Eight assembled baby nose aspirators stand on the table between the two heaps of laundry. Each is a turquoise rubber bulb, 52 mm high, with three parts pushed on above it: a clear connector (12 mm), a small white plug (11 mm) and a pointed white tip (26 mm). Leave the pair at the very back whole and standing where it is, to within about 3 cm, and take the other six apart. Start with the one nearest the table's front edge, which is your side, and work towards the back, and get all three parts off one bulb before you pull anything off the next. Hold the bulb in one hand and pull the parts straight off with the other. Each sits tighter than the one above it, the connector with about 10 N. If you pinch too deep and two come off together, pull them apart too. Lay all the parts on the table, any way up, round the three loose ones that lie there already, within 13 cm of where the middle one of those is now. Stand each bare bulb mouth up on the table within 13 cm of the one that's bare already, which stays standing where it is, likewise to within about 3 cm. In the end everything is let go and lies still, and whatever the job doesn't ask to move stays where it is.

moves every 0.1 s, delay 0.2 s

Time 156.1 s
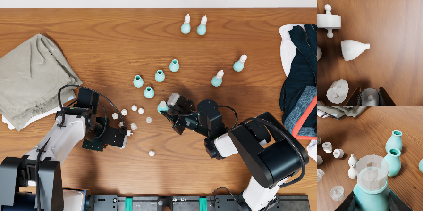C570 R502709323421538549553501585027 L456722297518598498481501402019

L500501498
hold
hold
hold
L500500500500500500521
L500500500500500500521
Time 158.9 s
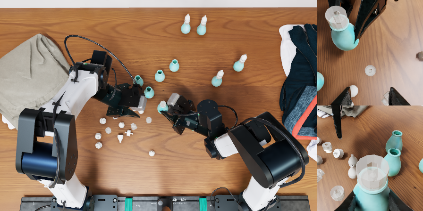C570 R502709323421538549553501585027 L488703320569571485480500402038

L531482509498498485500
L525484507498499487500
L521486507498499489500
L517488506499499491500
L515490505500499493500
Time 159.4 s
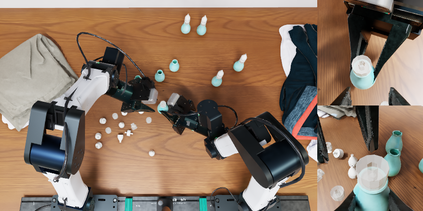C570 R502709323421538549553501585027 L499701322579560485481501402038

L514490503500500495500
L513492500499500496500
L512492500500500496500
L510492501500499496500
L507493500499499497500
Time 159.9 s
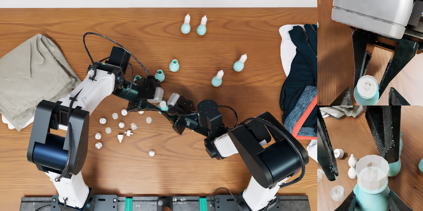C570 R502709323421538549553501585027 L504700323580558486481502402038

L504493500499500497500
L503492500500500497500
L503492501501500496500
L503492501501500497500
L503492500501500497500
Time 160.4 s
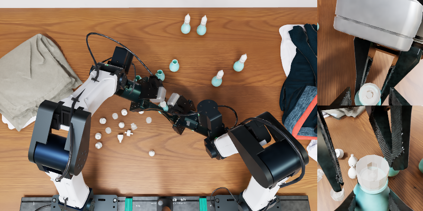C570 R502709323421538549553501585027 L505700323580558486482501402038

L502493500501501497500
L502494500
L501494501
L500496501
L500496501
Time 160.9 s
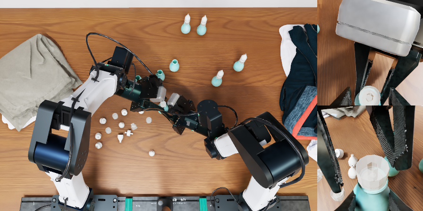C570 R502709323421538549553501585027 L505699322582556485482500402038

L500497501
L500497502
L500497502
L500497502
L500497502
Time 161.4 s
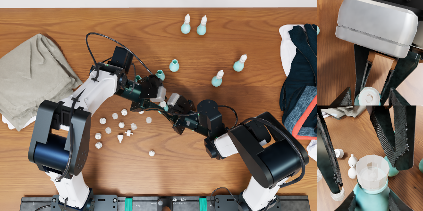C570 R502709323421538549553501585027 L506699322582556485482501402038

L500497502
L500498502
L500499502
L500499502
L500499502
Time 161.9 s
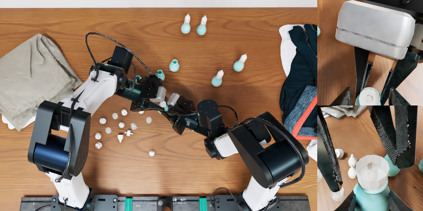C570 R502709323421538549553501585027 L506698323582555486481502402038

hold
hold
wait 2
L500501500500499500471
L500501500499499500471
L499501499499499500487
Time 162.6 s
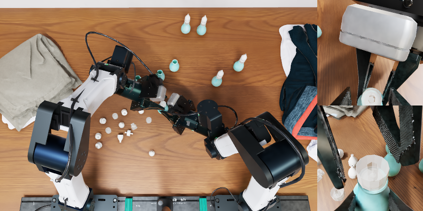C570 R502709323421538549553501585027 L506698323582555486481503402023

L499501499499499501492
R502506499498499498490 L498496499500500501492
R503512498497499496490 L498490500500500502492
R504517497496499495490 L497482501502500504490
R507520500497501493490 L497472505505500504490
R509523501496503492490 L498465507507500503490
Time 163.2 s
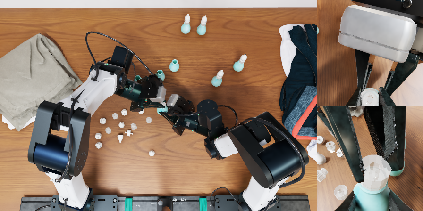C570 R501709322419538545550502587027 L505698322580558484481498402019

R512526501495504491490 L499462507508500500490
R515530500494505490490 L501460507509501498490
R517533499494506490490 L503462507508501496490
R519535498493507489490 L504461507508501495490
R520537498492508489490 L504460507509501494490
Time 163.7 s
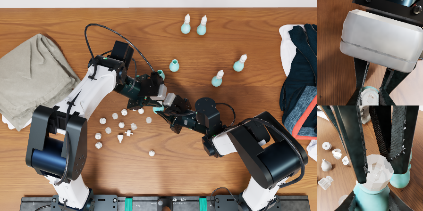C570 R498706323416534543545500589027 L502695322574566484482497402019

R521537498491508489490 L504458508509501493490
R522538498491508489490 L504455508509501493490
R522538498491509489490 L504454508510501492490
R523540498490509488490 L504453508510501492490
R524541498490510488490 L505455508510501491490
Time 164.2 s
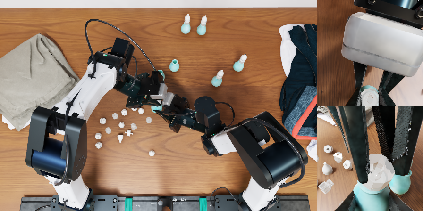C570 R497705323415533542544497590027 L501694322571569484482496402019

R525541499489510488490 L506456509510500490490
R525543498488511488490 L506458509510500490490
R525543498488511488490 L506459508509500490490
R525544498488511488490 L506459509509500490490
R525544498488511488490 L506459509509500490490
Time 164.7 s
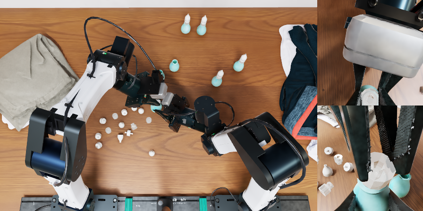C570 R497704323415532542543496590027 L501693322570570484481496402019

R525544497488510488490 L506463508509500490490
R514514506498507495490 L502495499500501496490
R506498509503504499490 L499529496492501503490
R502497505 L497535498491500506490
R500497503 L496530498492500506490
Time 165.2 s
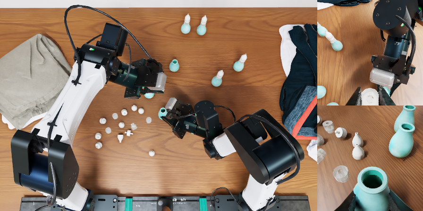C570 R503717321424548545552502585027 L504674325579561493481513403019

R500497501 L496521498495500505490
R499497500 L497512498498500504490
R498497500 L498506498
R498498499 L499503499
R498498499
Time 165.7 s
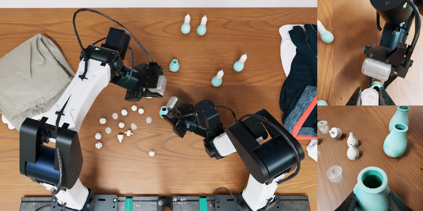C570 R504717322425547546553501585027 L503681324576564489481506402019

R499498499
R499499499
hold
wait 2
R503498510500502501490 L494502499500500501490
R507497521501505502490 L487505499500500502490
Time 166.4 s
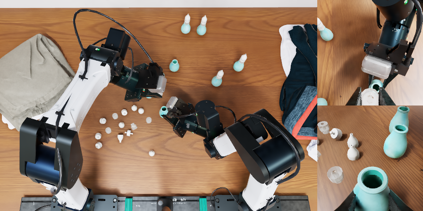C570 R504716322424547546552501585027 L503682324576564490481506402019

R511495534501509503490 L487515494500500504490
R512494542501511503490 L489524490501499506490
R511495539500511503490 L493524488501499507490
R512497540500511503490 L496523486503499508490
R514500541499512502490 L500522485504499508490
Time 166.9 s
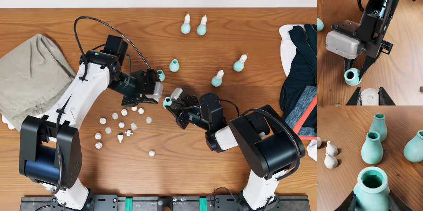C570 R508713333427543554559500580027 L498691320572568486481501402019

R516500543499514502490 L502525480503499509490
R515501540499514502490 L503528480502499510490
R514505537499513502490 L503529481502498511490
R513508534498512502490 L503528484502497510490
R510506526499510502490 L501516490502497507490
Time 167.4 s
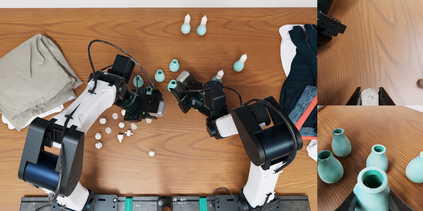C570 R512712347433539563569501573027 L499706312563576487479500402019

R508507520499508502490 L500512494502497506490
R506509515499507501490 L502511498503497505490
R506512514499507501490 L503513497503498505490
R506510513500507501490 L503512496502498505490
R505509512499507501490 L502511497501498504490
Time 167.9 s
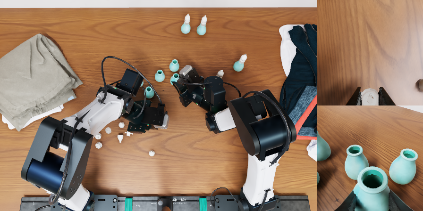C570 R514715352437539567573502568027 L499715308556582488480500402019

R505507511499506500490 L501507499500498503490
R504506510499505500490 L501507501500498502490
R503507509500504501490 L502507501
R503509508500504501490 L502509501500498502490
R503511507499504500490 L502509500
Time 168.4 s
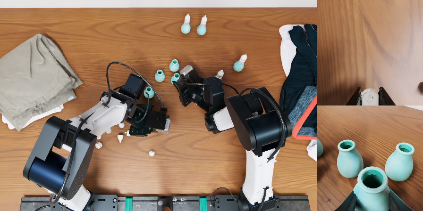C570 R514717354438538569575502566027 L499718307554584489480500402019

R503511507498504500490 L501510500
R503507507499504500490 L501507500
R503505507500504501490 L501504500
R502504507500504501490 L502501501
R503505506499504500490 L503500502
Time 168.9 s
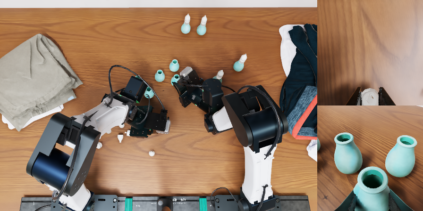C570 R515719354438538569575502566027 L499722306553584489481499402019

R503505506498504500490 L502501501
R502504506498503500490
R502504505499503500490
R501504503
R501503501
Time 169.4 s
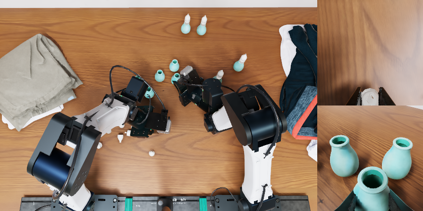C570 R515720355440538571577502564027 L500722307553584490482499402019

hold
hold
hold
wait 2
R499499500500499500533 L500500500500500501521
R500499500500499500533 L500500500500500501521
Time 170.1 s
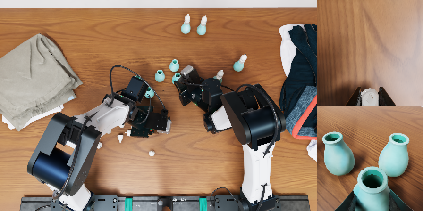C570 R516721356441538571578502563027 L500722307553584490482499402019

R499499499500499500520 L500499501500500500514
R500500499 L500498501
L500498501
L500498501
L499491501
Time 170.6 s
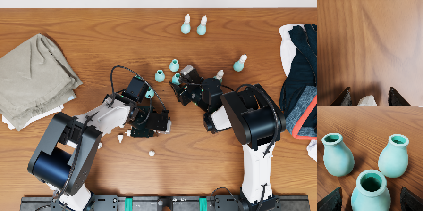C570 R516721356441538571578502563059 L500722307552585490482499402038

L497485502
R503488495 L496473505500500494500
R507477491 L496461512502501489500
R513463479 L496451523504501484500
R518454470503500501500 L497447528505502480500
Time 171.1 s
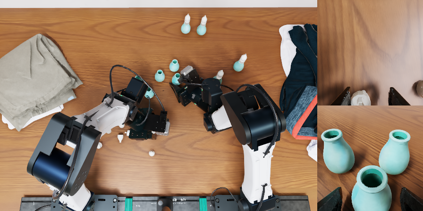C570 R516720354442541570578504563059 L497720304552584485483493402038

R521463464 L499453529505502480500
R523474463 L500458528506503481500
R524483462 L500463526505503483500
R516491473 L501475519504503487500
R517491475 L500480517503503489500
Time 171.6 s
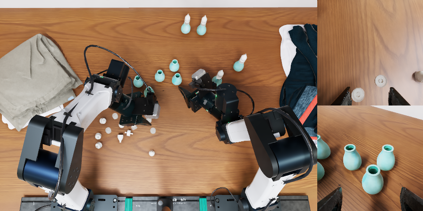C570 R525706343442539572579503561059 L494705314566574486484496401038

R523494473 L499480517501502489500
R531492467 L497477522502502488500
R534493473502497500500 L497477522503501488500
R535495479503496500500 L498478520504501488500
R535499482502495500500 L499479517503501489500
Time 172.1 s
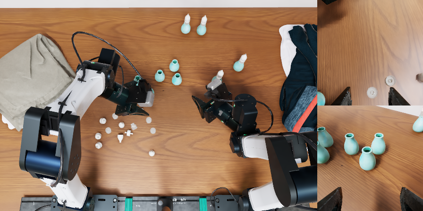C570 R537702334444538573580503560059 L493699320573566484483496402038

R532503489501494500500 L499482514503501491500
R530504497503493500500 L499484513503501492500
R530505504503493500500 L499485511503501493500
R524508512503493500500 L499488510503501494500
R517508515504494499500 L499491508503501495500
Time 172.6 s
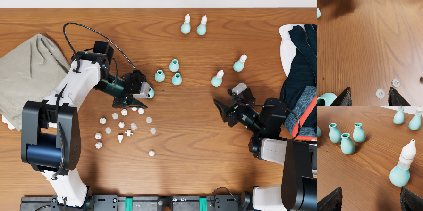C570 R555704333445539573581505559059 L492695324578560484482497402038

R511509513503494500500 L500493506503500496500
R509508511503496500500 L500493505503500496500
R507505509503496500500 L499493505502500497500
R503506507503497500500 L499493505502500497500
R500506506502498500500 L499494505502500498500
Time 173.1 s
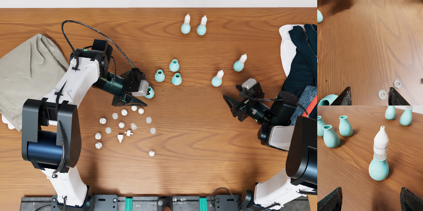C570 R561709339442538572579504561059 L492694324579559483481498402038

R499508504 L500497503
R498507504
R498507505
R498508505
R498506504
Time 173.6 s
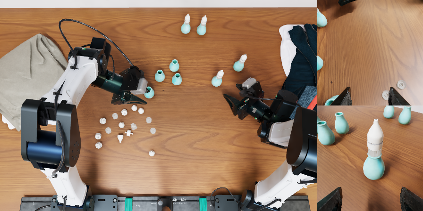C570 R562711341442538572579503562059 L492693325580557484481500402038

R498504502
R498501502
R498501502
R498501501
R498501501
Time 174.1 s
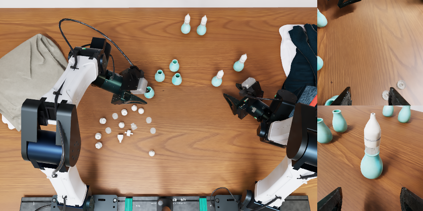C570 R562713342442537572579502562059 L492692326580557484481500402038

R498501500
R498500500
R498500500
R498500500
hold
